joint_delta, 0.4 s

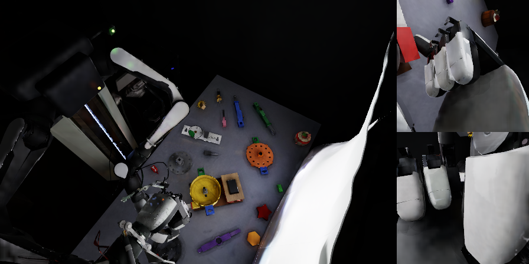R joints 16 -56 82 -113 77 0, 463 -118 291, 36 28 -89, 17 -96 -23, 42, tips 9 103 79, 8 36 85, 20 75 15, 38 74 5, 55 71 -2. L joints 28 -118 66 102 69 18, 376 -96 60, 36 36 -86, 72 -70 0, 16, tips 24 -91 73, 22 -47 75, 18 -72 14, 37 -71 3, 52 -70 -7. Camera 555 -161 951, -28 41 -87, 83 56 0

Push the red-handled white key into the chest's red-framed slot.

R500500500500500500507t500499500i500500500 L498514500500493494484t500500500i500500500
